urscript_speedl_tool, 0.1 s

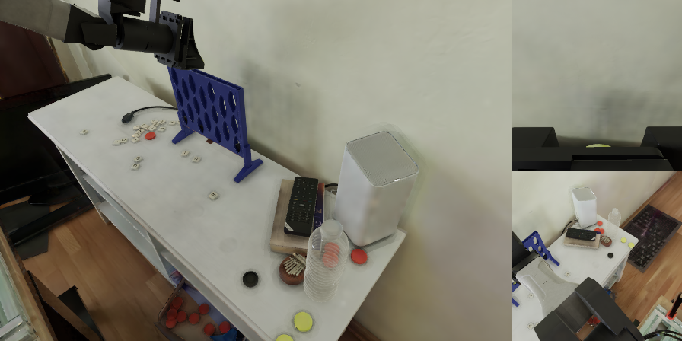R -155 312 689, 59 41 70, 76 0 -65, 28. Camera 585, -3 69 72, 100 5 0

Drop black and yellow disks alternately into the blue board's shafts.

speedl(in_tool([-0.004, -0.002, 0.002, 0.00, 0.00, 0.00]), a=5)
rq_move(185)
